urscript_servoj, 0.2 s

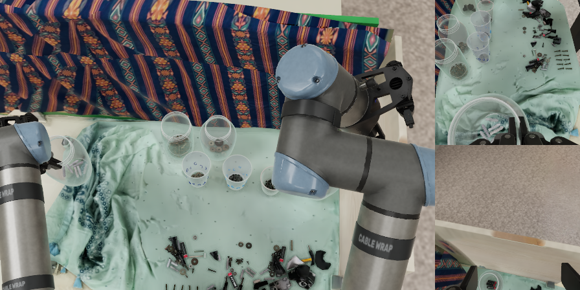R joints 83 -91 58 -71 -123 66, 468 -291 612, 13 -57 -81, -98 -21 0, 87. L joints 107 -87 85 -78 -120 110, 447 358 364, 0 -52 -85, -100 0 0, 7. Camera 72 -32 1459, 38 3 -92, 8 -100 0
servoj([1.4439, -1.5829, 1.0088, -1.2330, -2.1428, 1.1516]) # right
rq_move(2) # right
servoj([1.8706, -1.5228, 1.4831, -1.3534, -2.0932, 1.9142]) # left
rq_move(236) # left

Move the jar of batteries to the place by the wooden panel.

rq_move(0) # right
servoj([1.7732, -1.4821, 1.4574, -1.4259, -2.0911, 1.8020]) # left
rq_move(255) # left
